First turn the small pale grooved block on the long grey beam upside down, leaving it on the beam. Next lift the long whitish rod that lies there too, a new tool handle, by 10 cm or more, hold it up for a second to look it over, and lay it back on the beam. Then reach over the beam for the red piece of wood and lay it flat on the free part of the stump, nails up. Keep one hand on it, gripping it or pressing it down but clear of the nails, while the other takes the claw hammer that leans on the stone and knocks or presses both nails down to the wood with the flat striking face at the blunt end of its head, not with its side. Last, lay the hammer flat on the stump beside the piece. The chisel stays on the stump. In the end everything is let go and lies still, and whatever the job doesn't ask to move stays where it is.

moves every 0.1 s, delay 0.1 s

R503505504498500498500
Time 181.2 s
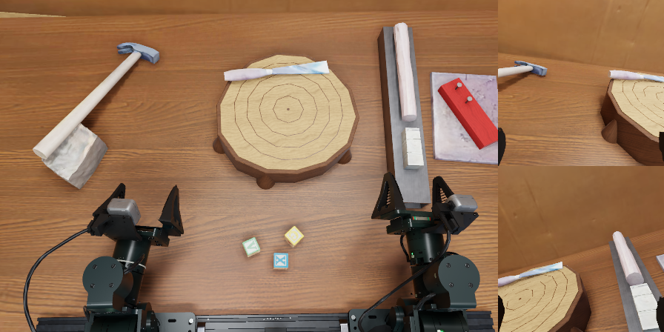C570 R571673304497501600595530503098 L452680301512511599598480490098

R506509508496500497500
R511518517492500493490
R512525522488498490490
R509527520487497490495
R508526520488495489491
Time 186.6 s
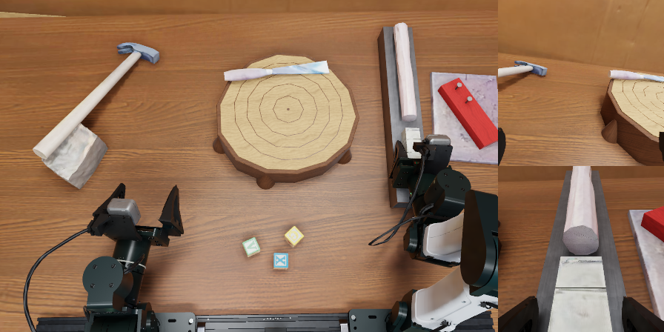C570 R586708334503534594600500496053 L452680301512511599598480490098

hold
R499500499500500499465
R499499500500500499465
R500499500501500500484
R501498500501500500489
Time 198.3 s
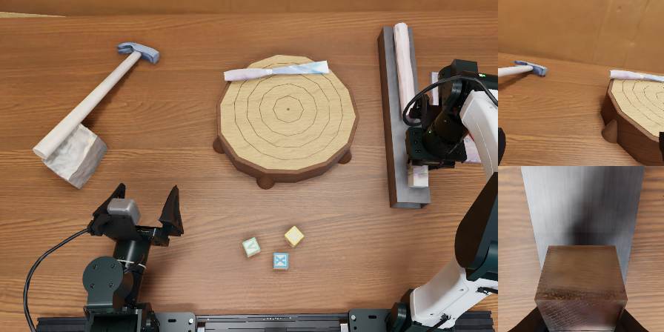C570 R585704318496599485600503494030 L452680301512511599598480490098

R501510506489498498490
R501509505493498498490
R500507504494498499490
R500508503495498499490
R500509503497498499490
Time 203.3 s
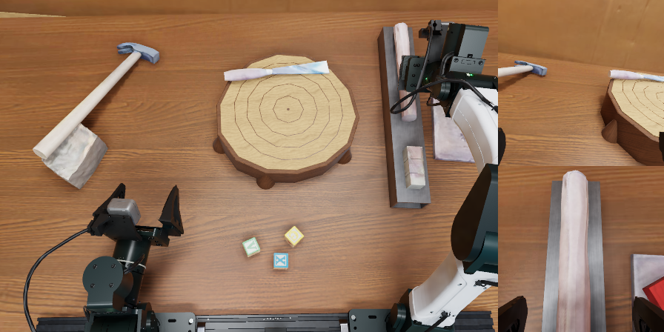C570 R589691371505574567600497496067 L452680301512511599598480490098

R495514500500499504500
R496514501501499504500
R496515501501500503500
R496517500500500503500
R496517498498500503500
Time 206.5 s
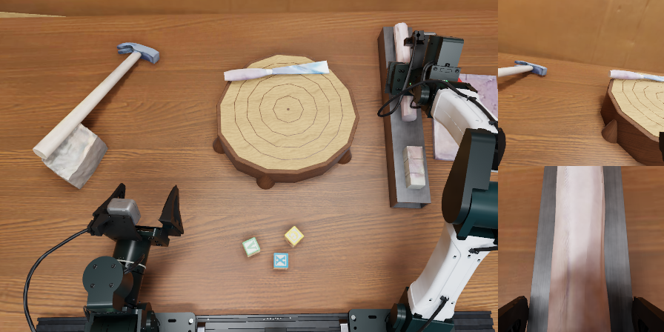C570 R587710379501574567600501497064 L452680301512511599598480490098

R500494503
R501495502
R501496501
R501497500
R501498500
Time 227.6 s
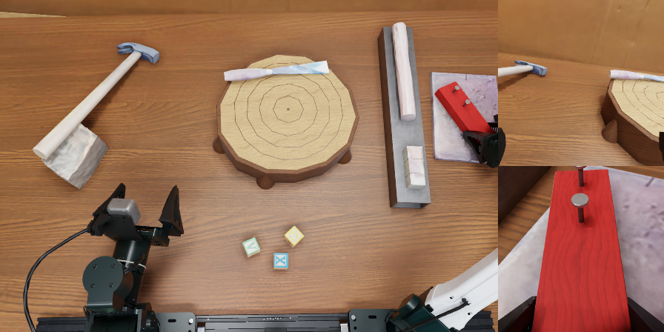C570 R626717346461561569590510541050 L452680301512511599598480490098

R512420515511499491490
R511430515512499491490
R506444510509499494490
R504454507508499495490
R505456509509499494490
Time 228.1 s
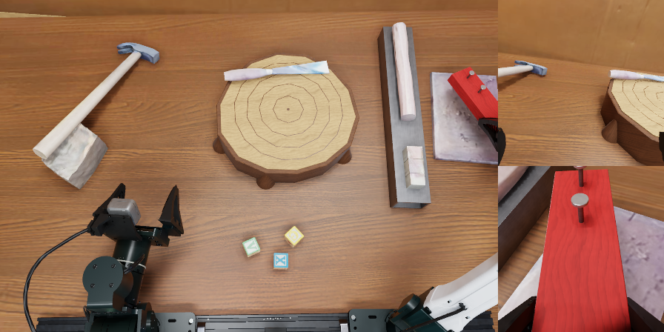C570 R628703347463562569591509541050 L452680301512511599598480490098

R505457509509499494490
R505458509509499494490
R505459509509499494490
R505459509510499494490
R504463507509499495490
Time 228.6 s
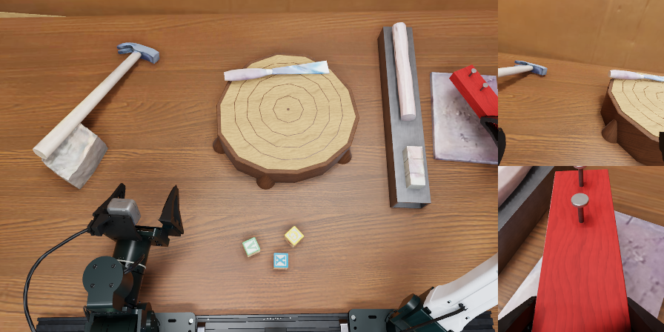C570 R628700347464561571591506541050 L452680301512511599598480490098

R501476505506499497490
R500490503503499500490
hold
R499502500
R499503500
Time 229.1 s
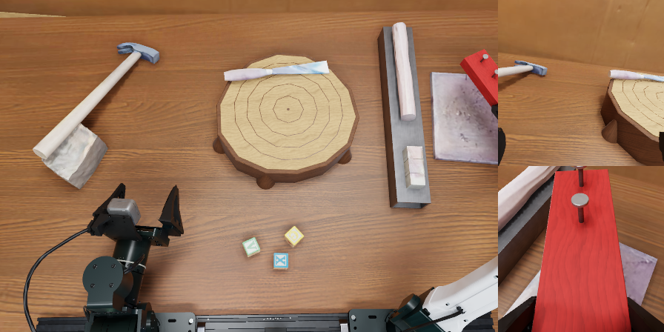C570 R629691349466558574591499542050 L452680301512511599598480490098

R500503500
R500503500
R500504500
R501503500
R500503499
R500503500
R500504499
R500503499
R500503500
R500503500
R500503499
R500503500
R500503500
R492503500499497500490
R484503501499494500490
R470502503500489500490
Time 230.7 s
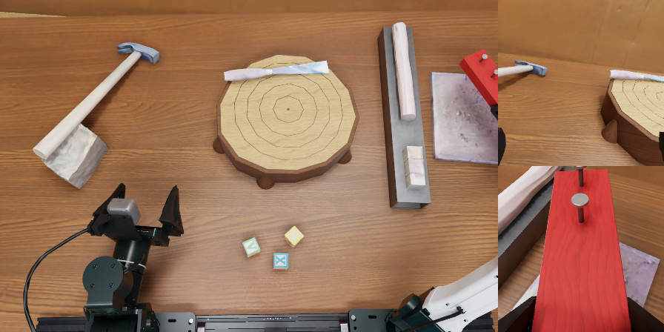C570 R628692349464558573590502543050 L452680301512511599598480490098

R460501505501485499490
R456500505502484498490
R455498504503483497490
R454498502503483498490
R453498501503482498490
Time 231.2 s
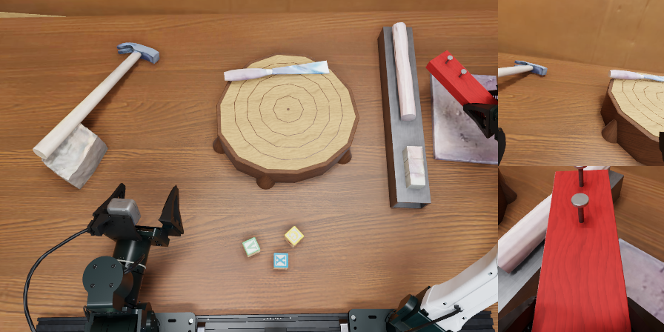C570 R611693351451559564581504559050 L452680301512511599598480490098

R465497500503486498490
R465496500504486497490
R463496500504486497490
R455495501503483498490
R464495500503487499490
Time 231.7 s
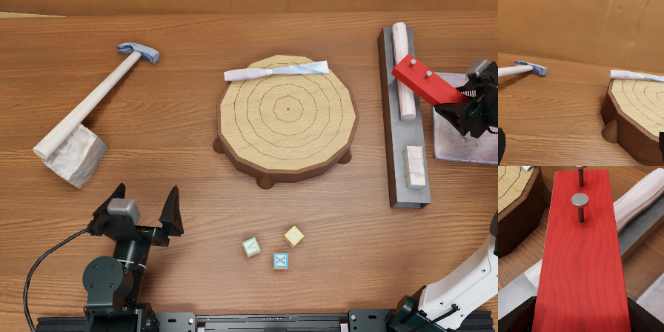C570 R598693352441559555570503571050 L452680301512511599598480490098

R466493502505486498490
R465494503505486498490
R458494504504484498490
R466496503504487499490
R467498503504486499490
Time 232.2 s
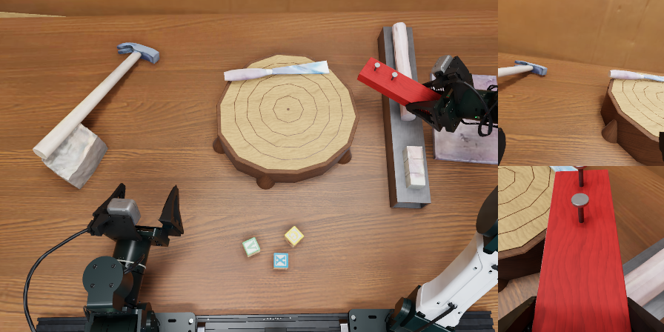C570 R580692353431559543554501584050 L452680301512511599598480490098

R465500502503486499490
R460500504503484499490
R466499503503487500490
R467499503503487500490
R465499502502486500490
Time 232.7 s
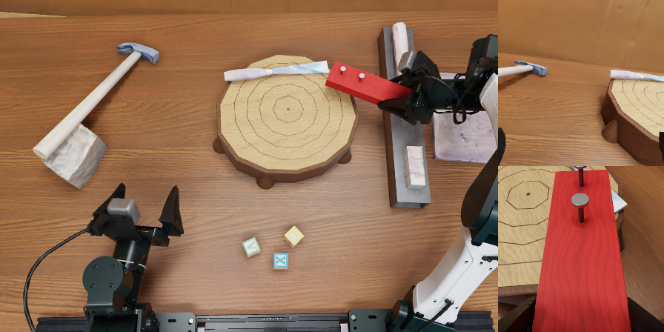C570 R567692354426559532541501591050 L452680301512511599598480490098

R459499503503484500490
R466500502503486500490
R467500502503487500490
R465500503503486500490
R459500503503484500490
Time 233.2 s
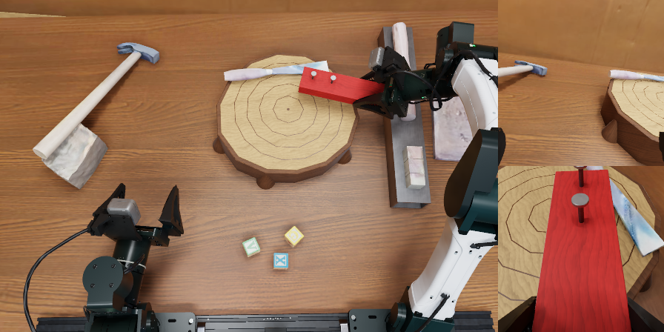C570 R553692355421559519525502597050 L452680301512511599598480490098

R467501501503487500490
R467501501504487500490
R465500502503486500490
R461500504503484500490
R468502501503487501490
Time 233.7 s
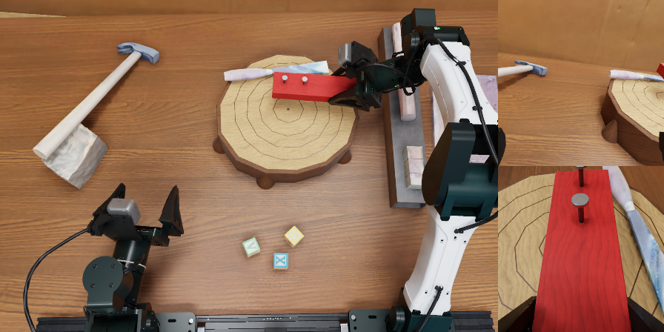C570 R538691357419559505508502600050 L452680301512511599598480490098

R469510501504489501490
R471514501502490501490
R474514502502491501490
R478518499501493501490
R484517498501496501490
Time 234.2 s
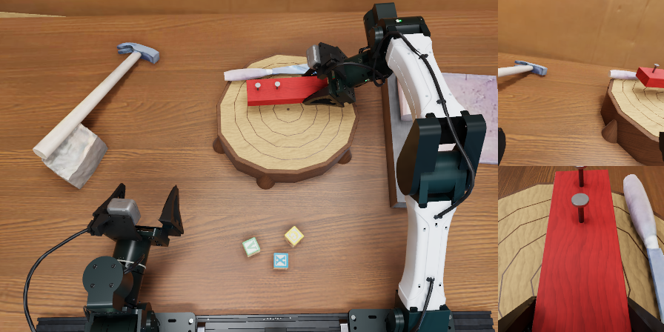C570 R526696358419559495494501600050 L452680301512511599598480490098

R489516499
R492518498
R492520494496499500490
R493519493496499500490
R493519493496499500490
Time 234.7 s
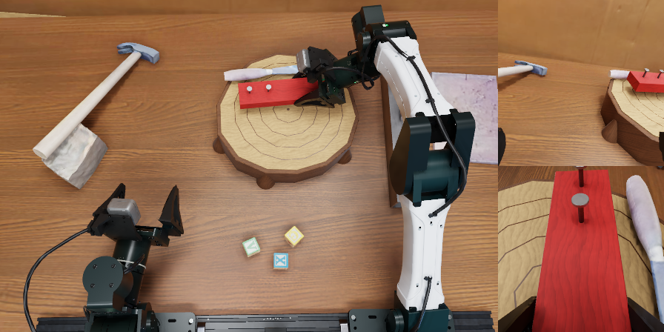C570 R522699359419559495491497600050 L452680301512511599598480490098

R494519493496499500490
R494520493496500500490
R495520493496500500490
R496516492495500500490
R497512493496499500490
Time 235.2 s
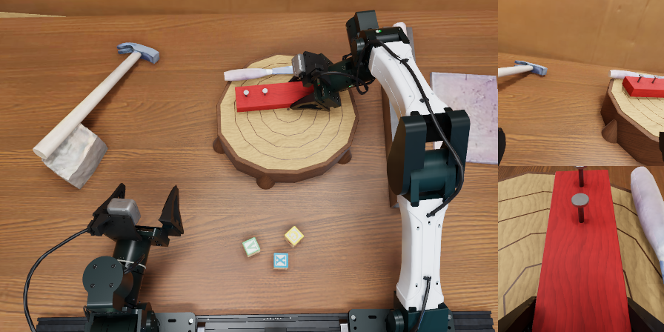C570 R521702359419558495491497600050 L452680301512511599598480490098

R498511493496499500490
R498511494496499500490
R498509494
R497507495
R498506496
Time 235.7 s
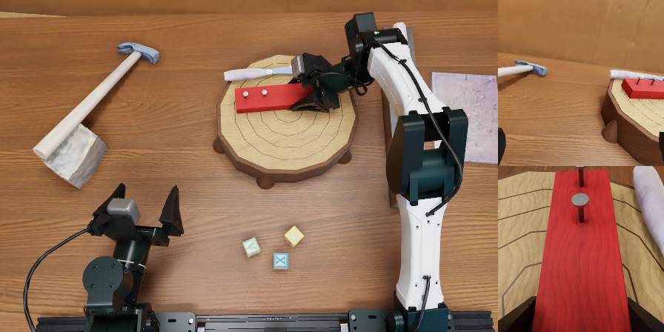C570 R520704359419558494491498600050 L452680301512511599598480490098

R499506495
R499506496
R500505497
R500505497
R500505497
R500505498
R501504498
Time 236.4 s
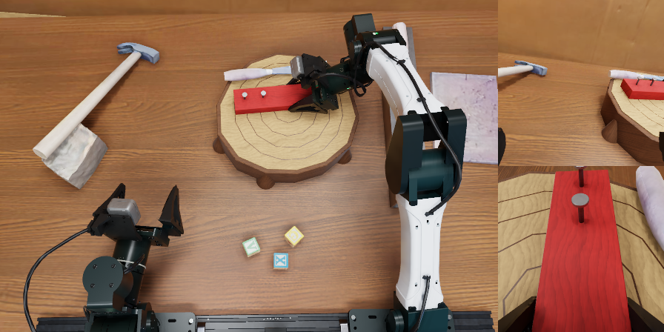C570 R520704358418557493491499600050 L452680301512511599598480490098

R501504498
R501504498
R501504499 L494501506498501501500
R501504499 L488502513496503503500
R501504499 L482506521492506505494
R501504499 L483505525491512507494
R501504499 L485499527492515508500
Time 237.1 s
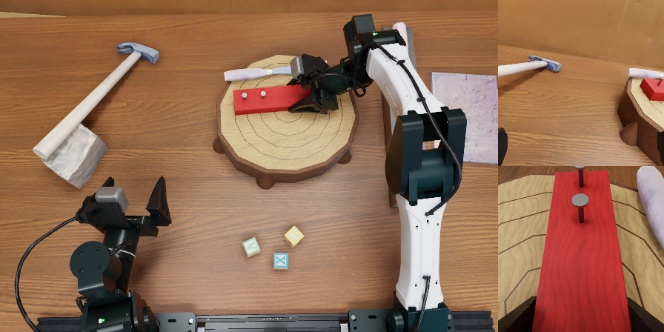C570 R520704358418557493491499600050 L445682306508518598598481495094

R501504499 L487497528493517509495
R501504499 L486494528495518510495
R501504499 L482492530496517510500
R502504500 L488491522499514509500
R502504500 L487492522499513510495
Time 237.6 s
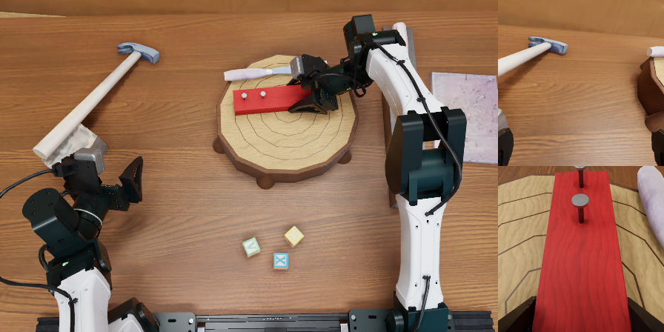C570 R519704358418557493491499600050 L433685319520535591598485485088

R501504500 L483494524497513509495
R501504500 L475495530496512510500
R501504500 L482493523499510509500
R502504500 L481493523499511510495
R502504500 L478495526497511509495
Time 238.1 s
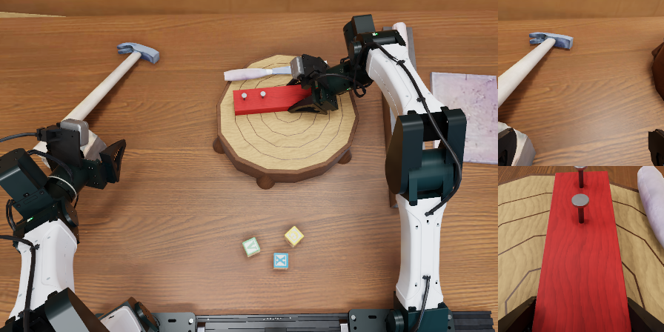C570 R519704358418557493491499600050 L426686328526546585596488476082

R501504500 L471496532497512510500
R501504500 L479495524500510509500
R501504500 L479495524499510509495
R502504500 L478496526497510509495
R501504500 L470497532496511510500
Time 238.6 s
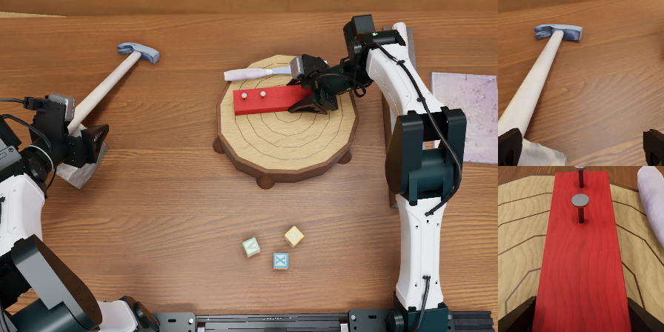C570 R519704358418557493491499600050 L417687338531556577594492468076

R501504500 L476498524499508509500
R502504500 L478502526499508509500
R502503500 L480506529496508508500
R502504500 L480508533495508508500
R502504500 L489513531497506507495
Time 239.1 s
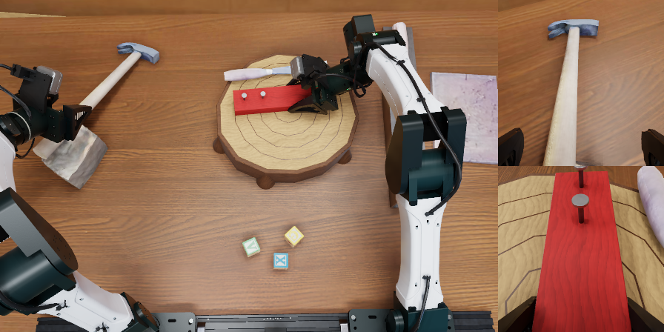C570 R519704358418557493491499600050 L406689350533566567591495460075

R501504500 L500513528499505506495
R501504500 L508513524499504504500
R502504500 L508512522500503503500
R501504500 L505509519500502502500
R501504500 L504507514
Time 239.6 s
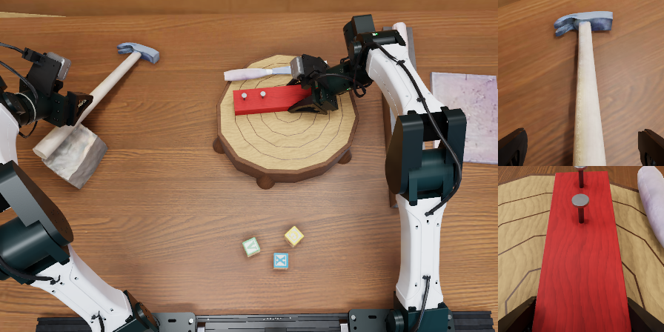C570 R519704358418557493491499600050 L406694359532569564590499456070

R501504500 L504505512
R502504500 L505505512
R502504500 L505505513
R502504500 L506505512
R502504500 L506506512500501499500
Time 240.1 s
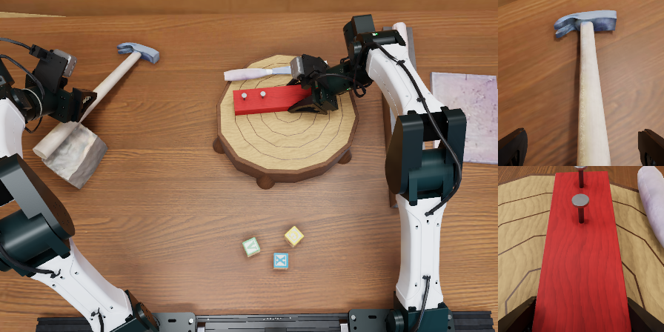C570 R519704358418557493491499600050 L407696361532570564590500456070

R502504500 L506504511
R502504500 L505503510
R501503500 L504501508
R501504500 L503500507
R502504500 L502500506
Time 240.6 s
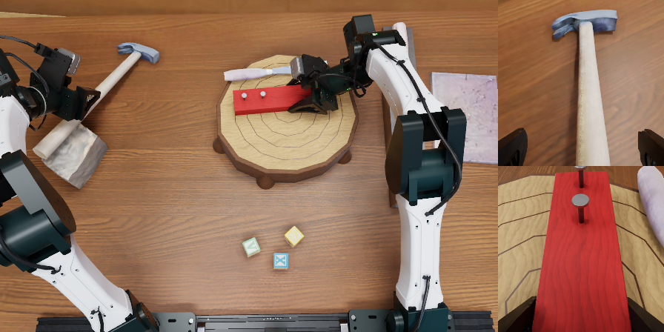C570 R519704358418557493491499600050 L408698362532570564590500455070

R502504500 L503500506
R501504500 L503501505
R502504500 L503500503
R502504500 L502500501
R502503500 L501499501
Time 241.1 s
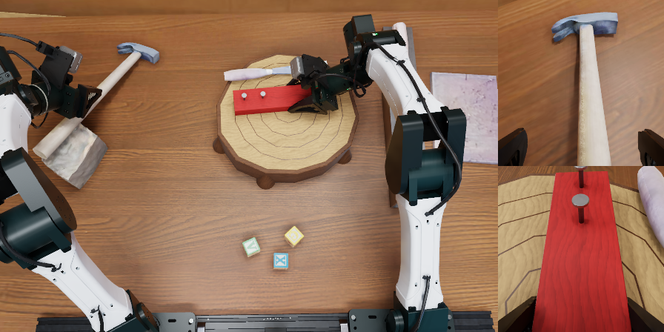C570 R519704358418557493491499600050 L409698364532570564589500455070

R501504500
R501504500 L503507502496500502500
R502504500 L505516504492499504500
R502504500 L508530506486498507500
R501504500 L508540507482497509500
R501504500 L502532504486497508500
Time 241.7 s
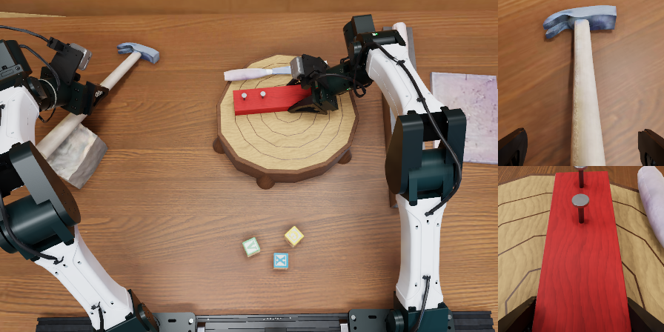C570 R519704358418557493491499600050 L412703367531576558589499454070

R502504500 L498526502488496508500
R502504500 L496522501489496509500
R501504500 L496515501492497507500
R502504500 L497511498494498505500
R502504500 L495506496496498503500
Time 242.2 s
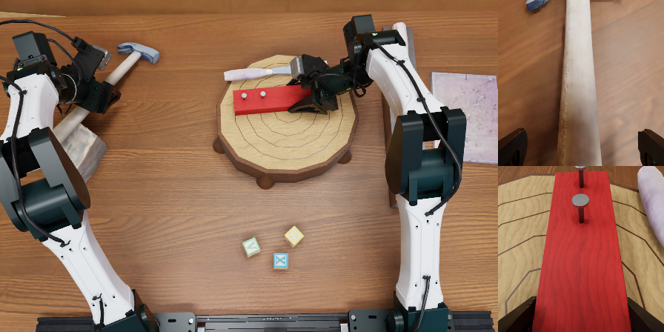C570 R519704358418557493491499600050 L414712369524585547590499456070

R502504500 L494502496497498503500
R501504500 L495502496497498502500
R501504500 L496503496498498502493
R502504500 L496502497499499501493
R502504500 L498502498
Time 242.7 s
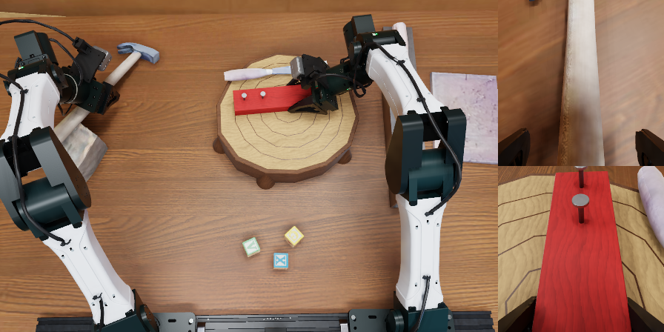C570 R519704358418557493491499600050 L413713368522586546590500457065

R502504500 L498502498
R502504500 L499502498
R502504500 L499502498
R501504500 L500501498499500500495
R502504500 L500502498499500500495
R502504500 L500501499
R502504500 L501501499
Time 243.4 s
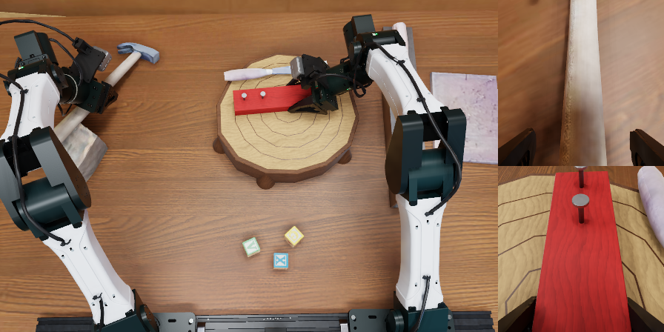C570 R519704358418557493491499600050 L413713368521587545590500457059

R501503500
R501504500
R502504500
R502504500
R502504500
R502504500
R502504500
R502503500 L500501500500500500493
R502504500 L499500500500500500493
R502504500
R502504500
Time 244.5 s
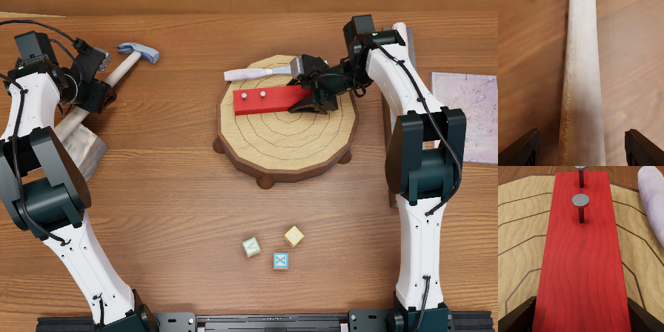C570 R519704358418556493491499600050 L413713368521587545590500457053

R502503500
R502503500
R502504500 L500500501501500500460
R502504500 L500500501501500500460
R502504500 L500500500500500500469
R502503500 L501500500500500500476
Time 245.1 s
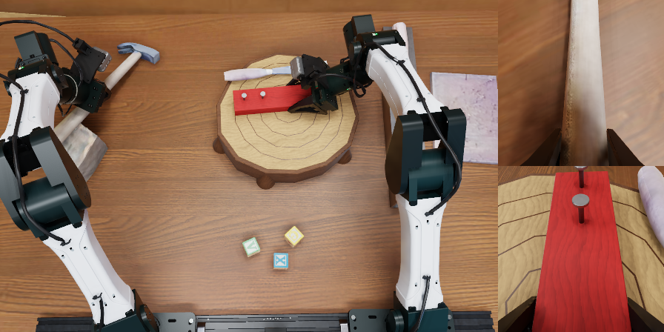C570 R519704358418556493491499600050 L413713368521587545590500457025

R502504500 L501500500500500500476
R502504500 L501500500500500500476
R502504500 L499488496502500499490
R502504500 L497475493504500498490
R502504500 L497457489506501497490
R502503500 L496438485509501496490
R502503500 L493420485513501496490
R502504500 L494424496515501499490
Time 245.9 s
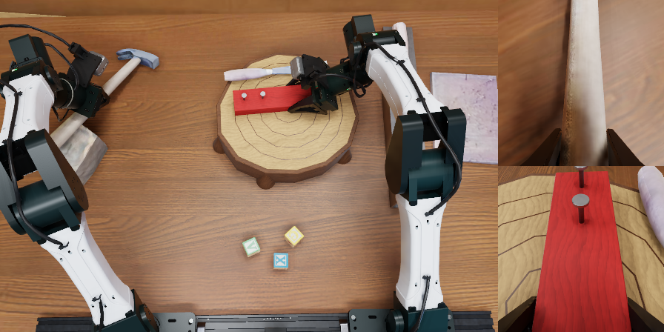C570 R519704358418556493491499600050 L412711363524588541591494459025

R502503500 L497413500519503499490
R502504500 L503426503517504499490
R502503500 L503425502517504499490
R502503500 L500420503519503499490
R502504500 L499425504518503500490
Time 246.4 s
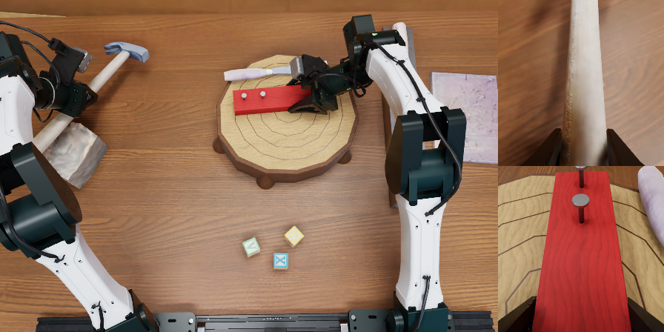C570 R519704358418556493491499600050 L411700359527585544591492460025

R502504500 L499429509519503502490
R502504500 L501437511518504503490
R502504500 L503443509516504502490
R502504500 L503444509515504502490
R502503500 L502445509515503503490
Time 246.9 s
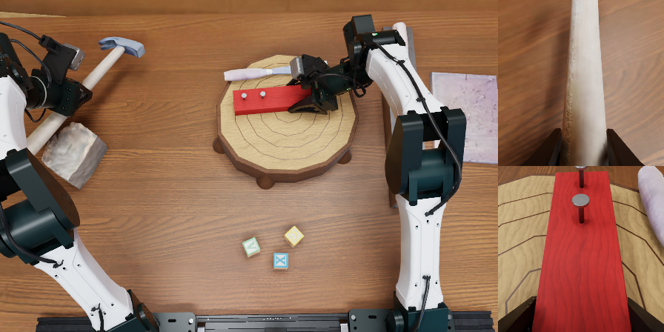C570 R519704358418556493491499600050 L410695358528583548591492459025

R502503500 L502448508514503503490
R502504500 L501459505511502502490
R502504500 L500475503507501501490
R502503500 L500493501
R502503500 L499504500
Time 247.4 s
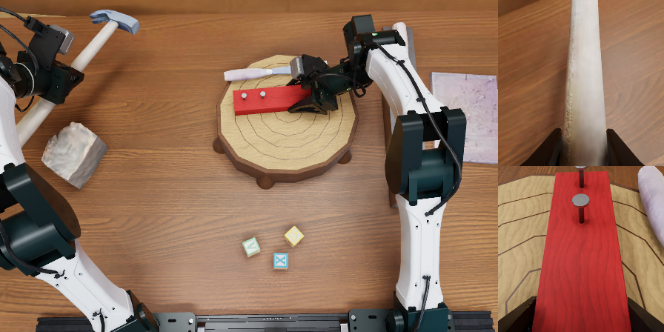C570 R519704358418556493491499600050 L410681361528577557590499456025

R502503500 L499506500
R502504500 L499506500
R502503500 L503505500501501502490
R502503500 L507504499504503504490
R502503500 L517504496508506507490
R502503500 L526501491511509509490
